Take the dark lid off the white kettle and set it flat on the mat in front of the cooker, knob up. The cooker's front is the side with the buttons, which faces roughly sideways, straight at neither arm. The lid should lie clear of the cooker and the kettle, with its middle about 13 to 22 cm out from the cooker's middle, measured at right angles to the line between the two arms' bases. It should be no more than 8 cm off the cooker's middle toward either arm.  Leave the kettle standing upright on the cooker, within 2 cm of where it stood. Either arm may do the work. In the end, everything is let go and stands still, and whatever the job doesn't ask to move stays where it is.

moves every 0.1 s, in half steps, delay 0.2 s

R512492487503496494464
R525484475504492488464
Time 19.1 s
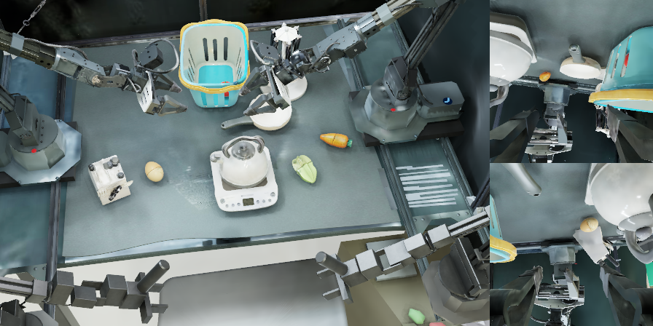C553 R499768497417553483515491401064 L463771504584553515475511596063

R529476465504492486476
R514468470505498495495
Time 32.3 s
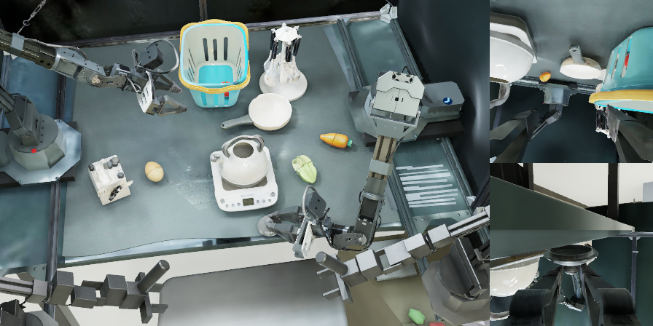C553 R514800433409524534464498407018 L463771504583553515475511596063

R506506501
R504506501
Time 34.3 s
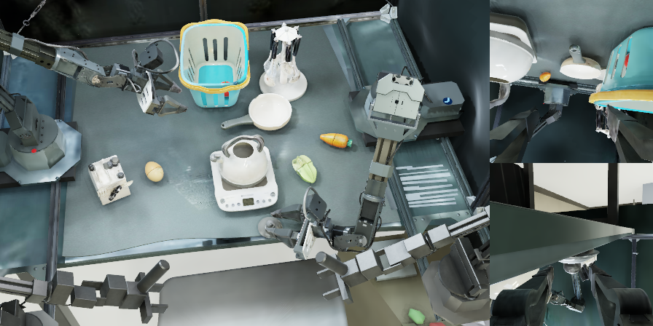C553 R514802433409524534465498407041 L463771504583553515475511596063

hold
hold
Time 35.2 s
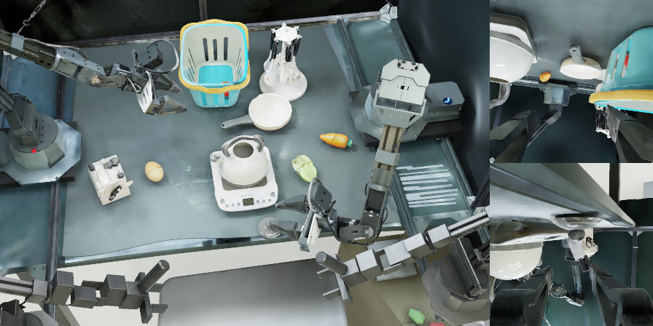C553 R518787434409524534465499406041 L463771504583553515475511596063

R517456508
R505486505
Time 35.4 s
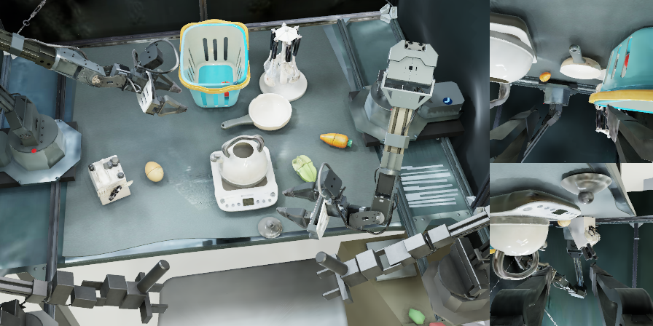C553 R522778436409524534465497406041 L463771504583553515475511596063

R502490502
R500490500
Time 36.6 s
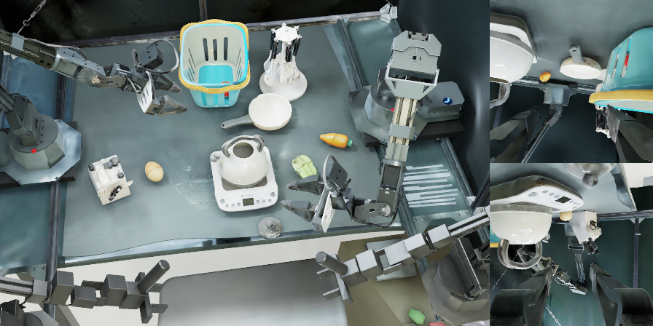C553 R522777436409524534465497406041 L463771504583553515475511596063

hold
hold
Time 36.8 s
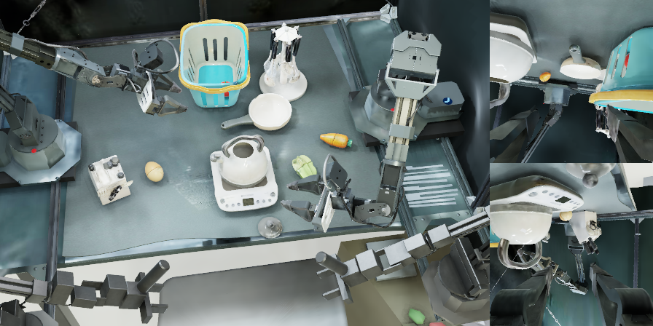C553 R522777436409524534465497406041 L463771504583553515475511596063

hold
hold
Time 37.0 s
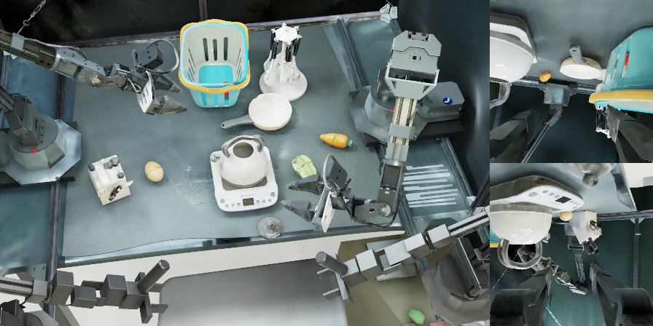C553 R522777436409524534465497406041 L463771504583553515475511596063

hold
hold
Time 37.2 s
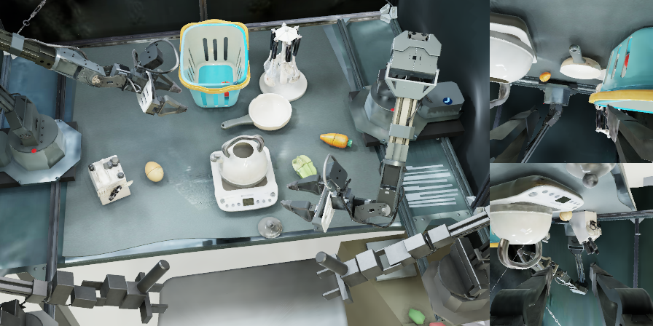C553 R522777436409524534465497406041 L463771504583553515475511596063

done
